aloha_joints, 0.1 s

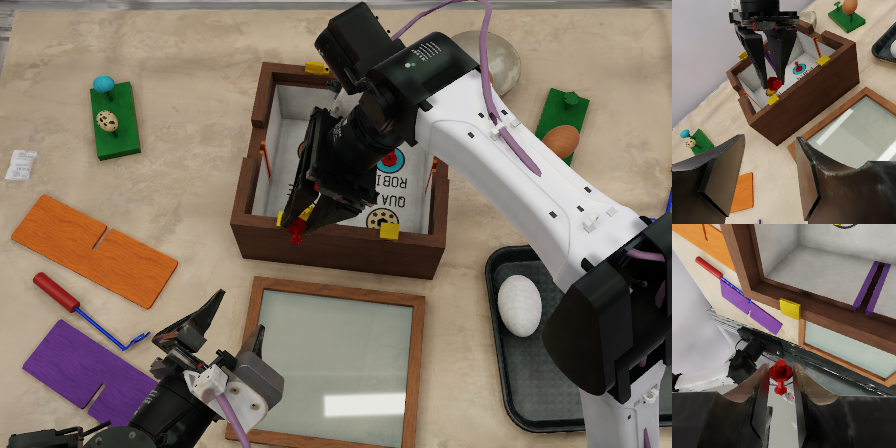R joints 36 121 116 -68 -29 49, 301 40 181, -8 54 -84, -18 -83 -52, 22. L joints -80 37 25 1 -48 20, 173 99 225, 84 -52 -14, -52 -72 -46, 48. Camera 0 2 855, 40 0 -92, -1 -100 0
[-1.404, 0.654, 0.439, 0.018, -0.835, 0.343, 0.53, 0.633, 2.110, 2.026, -1.186, -0.506, 0.851, 0.24]

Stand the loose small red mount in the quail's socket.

[-1.407, 0.653, 0.429, 0.068, -0.867, 0.370, 0.53, 0.661, 2.068, 1.982, -1.196, -0.620, 1.012, 0.13]
